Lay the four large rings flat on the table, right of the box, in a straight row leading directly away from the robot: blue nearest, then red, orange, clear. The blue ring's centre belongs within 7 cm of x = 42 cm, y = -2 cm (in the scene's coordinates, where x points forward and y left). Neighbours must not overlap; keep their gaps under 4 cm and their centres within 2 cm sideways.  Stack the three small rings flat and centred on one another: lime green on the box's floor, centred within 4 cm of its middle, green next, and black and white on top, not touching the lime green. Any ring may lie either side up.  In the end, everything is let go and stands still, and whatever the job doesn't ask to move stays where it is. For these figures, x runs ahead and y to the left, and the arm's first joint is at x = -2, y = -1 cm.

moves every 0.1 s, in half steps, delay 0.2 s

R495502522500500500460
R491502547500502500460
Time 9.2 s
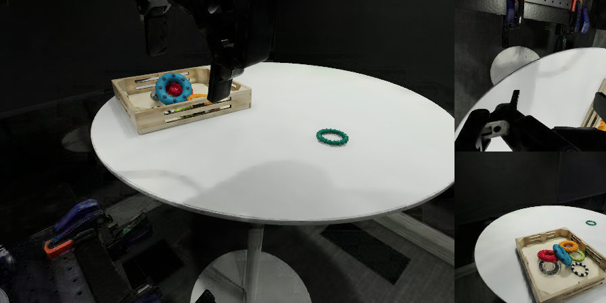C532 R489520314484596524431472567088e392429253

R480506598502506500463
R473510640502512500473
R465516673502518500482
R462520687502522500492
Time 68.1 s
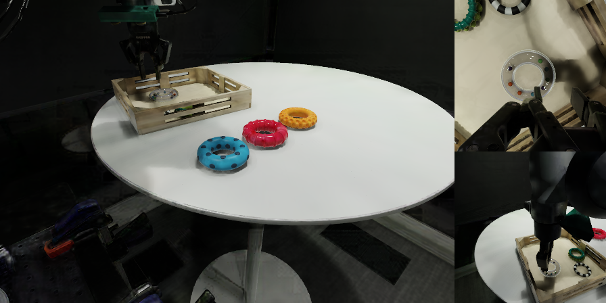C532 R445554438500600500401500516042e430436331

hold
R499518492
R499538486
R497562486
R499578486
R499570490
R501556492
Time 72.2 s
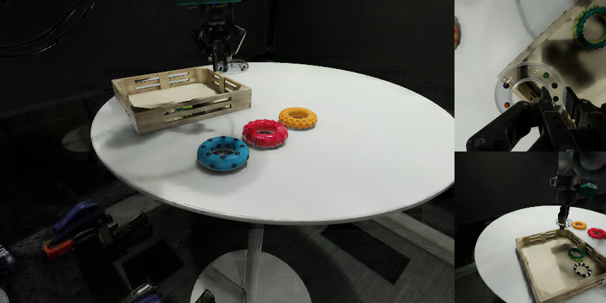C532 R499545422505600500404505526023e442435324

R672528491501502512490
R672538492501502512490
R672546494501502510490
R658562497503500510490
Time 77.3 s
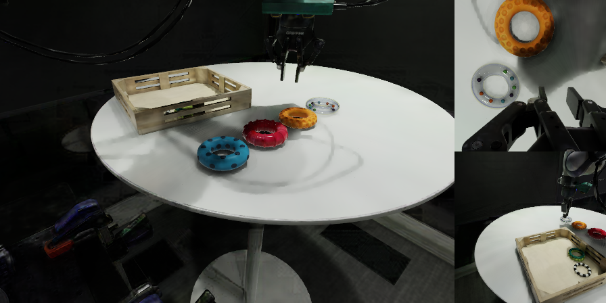C532 R539550415499600500407499538032e460451330

R314482472500526496500
R318488474500526496500
R322496476500524496500
R326502480500522496500
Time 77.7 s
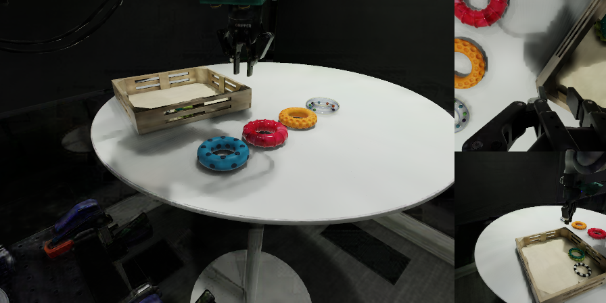C532 R506545415498600499414498550032e444435323

R345516484502518494500
R361528487502516494500
R407538490502512494500
R450544495502506494500
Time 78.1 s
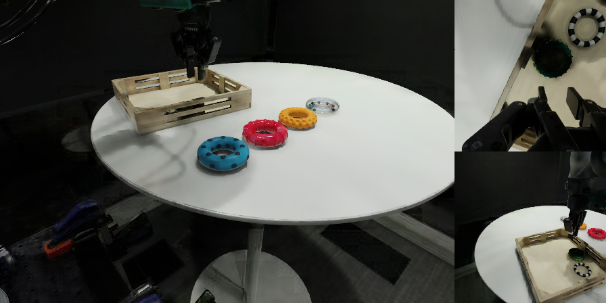C532 R477547413497600499420498560032e434428316

R490528501502502494500
R510514505502500494500
R519500511502500494500
R519496515502500494500
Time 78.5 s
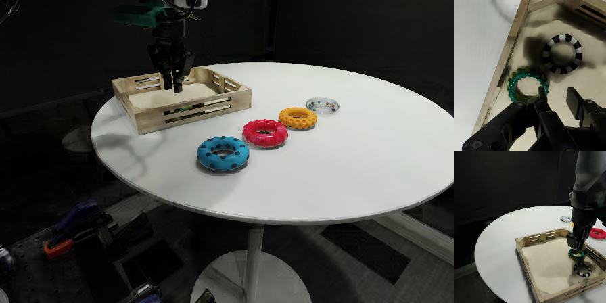C532 R466554410497600499422498563032e430427315

R519494515502500494500
R519494515502500494500
R517496513500498494500
R515496511
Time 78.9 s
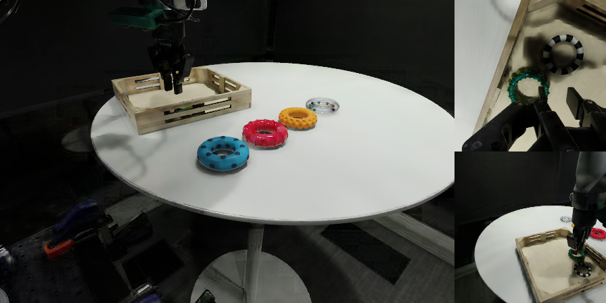C532 R466554410498600500423498563032e430427315

R509498511
R505500510
R500504506
R498506502
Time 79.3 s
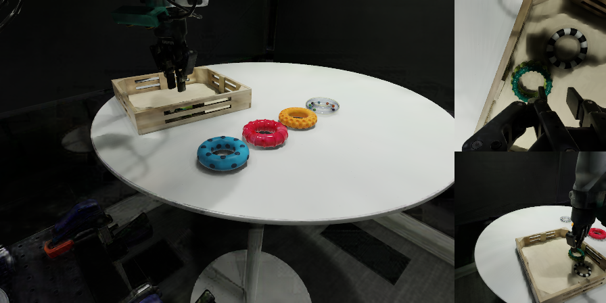C532 R468553411500600500422500563032e430427315

R498506500
hold
hold
hold
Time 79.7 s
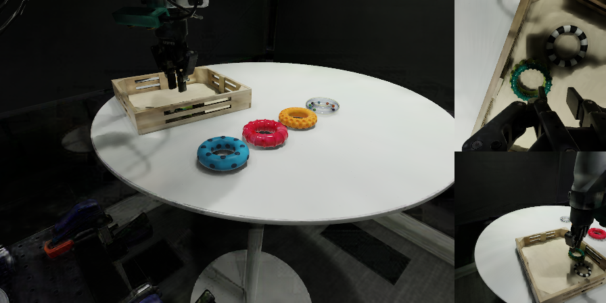C532 R468554412500600500422500563032e431427315

R500496498
hold
hold
hold
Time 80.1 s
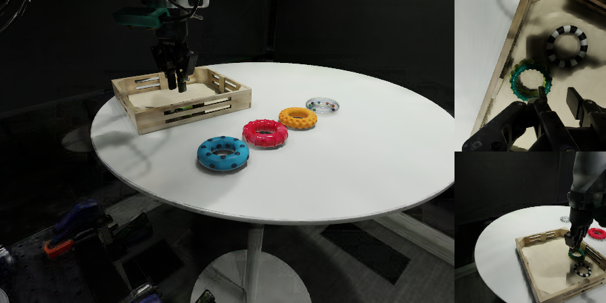C532 R468554412500600499422500563032e431428316

hold
R500520498
R502540496
R502562496
R502580498
R502574500
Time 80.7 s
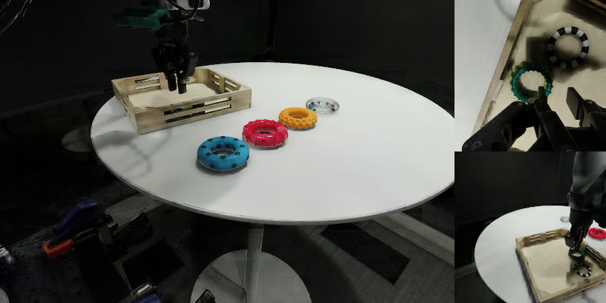C532 R468555412500600498422501563032e431428317

R500562502
R500538502
R500518502
R502506502
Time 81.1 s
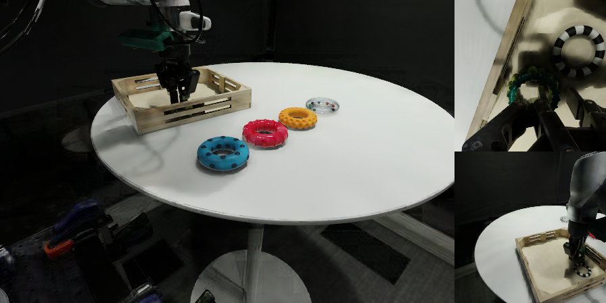C532 R468565411499600497422501563032e433431321

R502502502506502498500
hold
hold
R498504498
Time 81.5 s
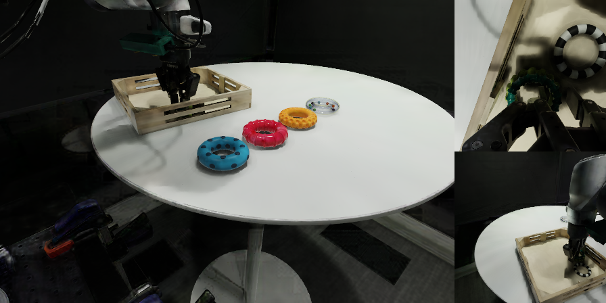C532 R468566412499600498422501563032e434432322

R498502496
R498500496
R498498496
R500496498
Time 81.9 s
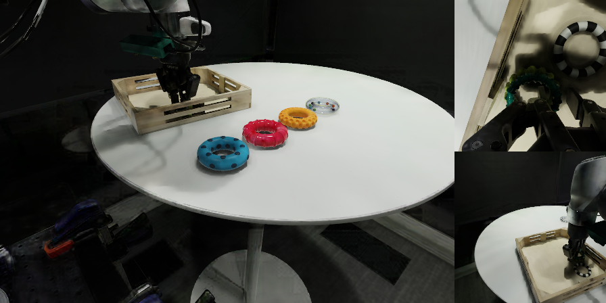C532 R469567412500600500422500563032e434432322

R500496498
R500496498
R500496498
hold
hold
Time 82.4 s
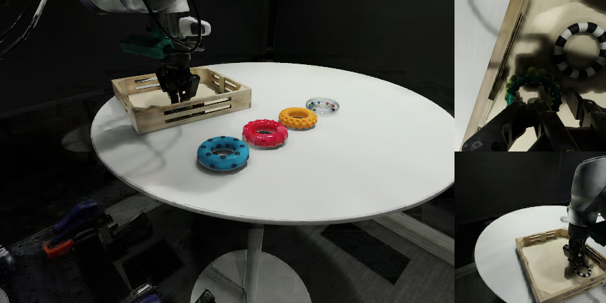C532 R468567412500600500422500563032e434431322

hold
hold
hold
R500500500500500500468
R500500500500500500468
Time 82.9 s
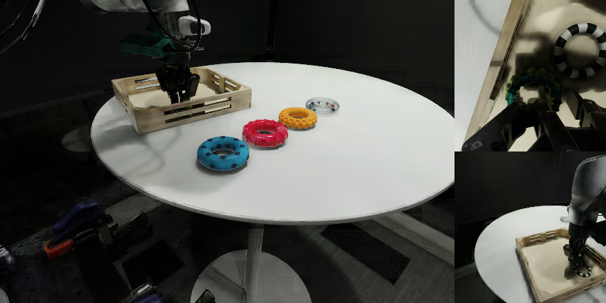C532 R468567411500600500422500563032e433431322

R500500500500500500470
R500500500500500500480
R500500500500500500486
R500500500500500500486
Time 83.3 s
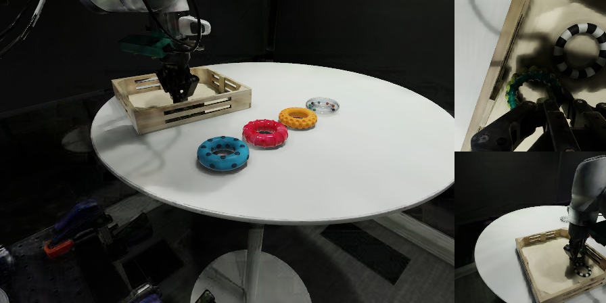C532 R468567411500600500422500563015e433431322

R500500500500500500486
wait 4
R495482508
R489464517
R477456544
R468454566
R464466587
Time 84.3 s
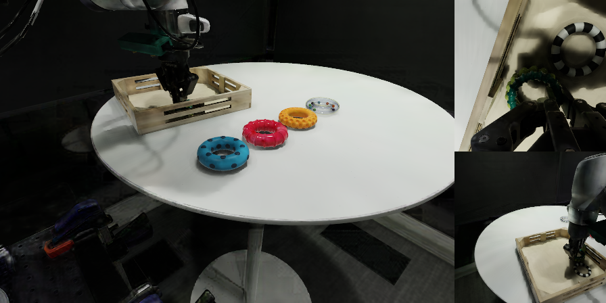C532 R468565412501600501423500563014e433431322

R463484599
R468514596
R474540590
R486554567494500502490
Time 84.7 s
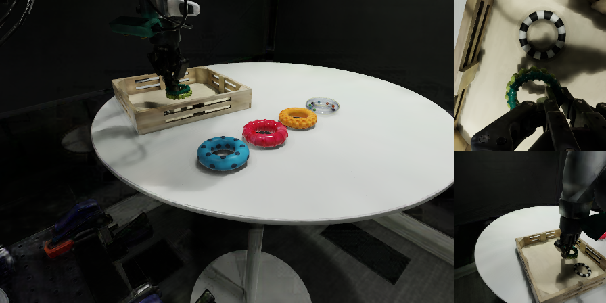C532 R462558422501600502422500563014e431431323

R497558544494500502490
R502544530
R505528522
R503514520
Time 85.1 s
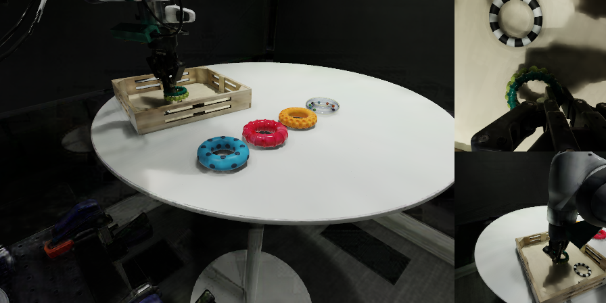C532 R459563429501600501422501563014e431436330

R503508520
R503508518
R503508516
R503510512
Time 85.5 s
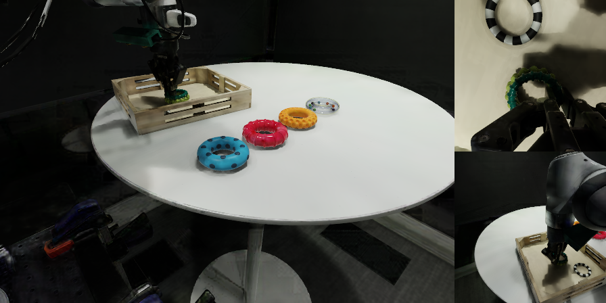C532 R459565430501600500422501563014e432437332

R501510508
R500506504
hold
hold
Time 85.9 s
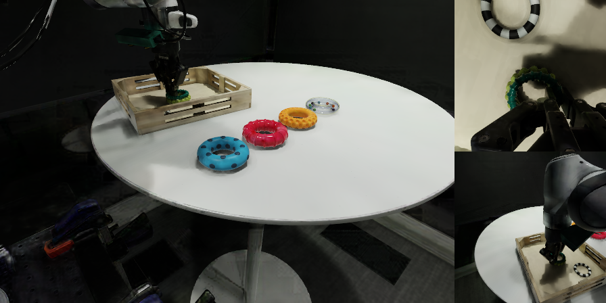C532 R460566432501600500422501563014e432438333

R500496498
R500496496
R498498496
R498498496
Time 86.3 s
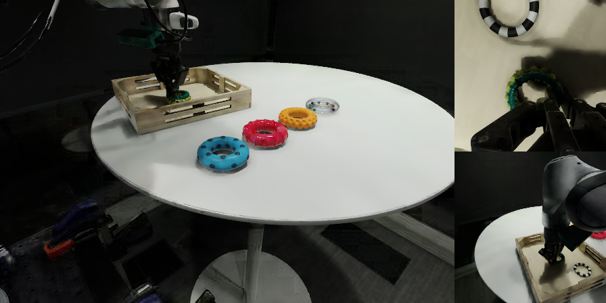C532 R460566432500600500423501563014e433439334

R498498496
R500498496
R500498496
R500498496
R500498496500500500520
R500498496500500500520
R500498496500500500520
R500498496500500500511
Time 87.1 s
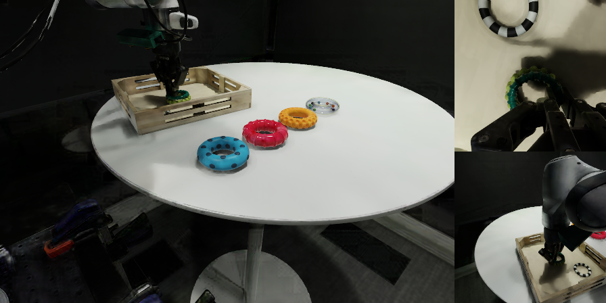C532 R460566433500600500422500563018e433439334

R500498496
R500498496
R500498496
hold
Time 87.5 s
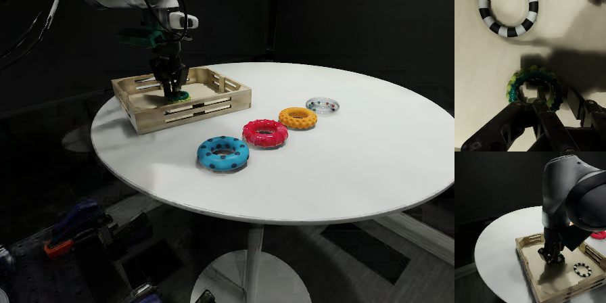C532 R460566432500600500422500563034e433439333

hold
hold
hold
hold
R500476502
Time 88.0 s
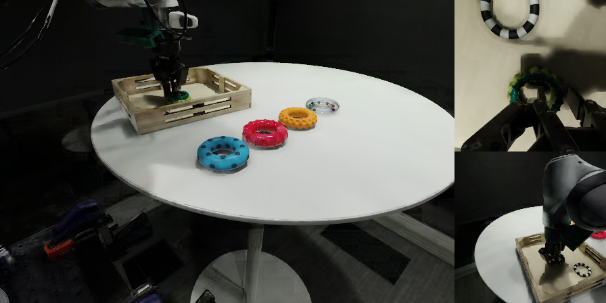C532 R460565432500600499422501563034e433438333

R500450502
R488426471
R474410442
R455422397
R438438360
R443476372
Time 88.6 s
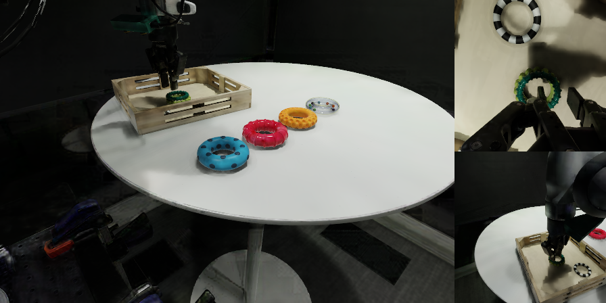C532 R459557428501600499422501563034e431434327

R453504397
R470514444
R481514479506502502500
R488508503506502502500
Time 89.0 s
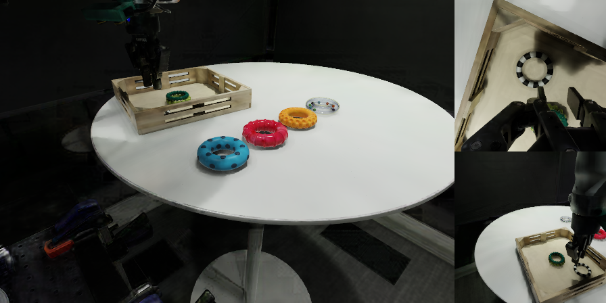C532 R453552410501600497422503562034e426426313

R493502515506502502500
R493498516506502502500
R493498518506502502500
R493500515506502502500
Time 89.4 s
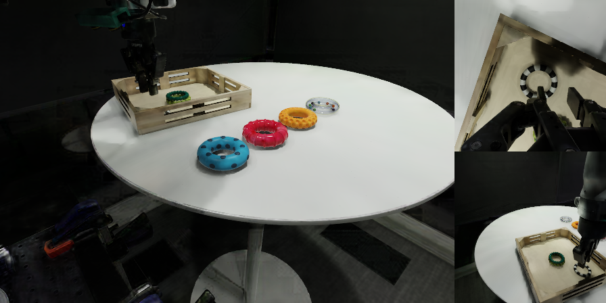C532 R451553407501600497422503562034e425425311

R493500511
R494502504
R496502502
hold
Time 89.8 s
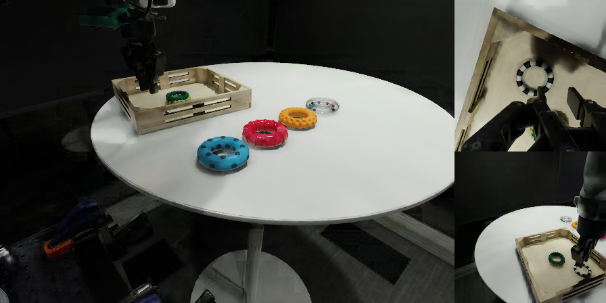C532 R451553409501600500422501563034e425425311

hold
hold
hold
R500522500
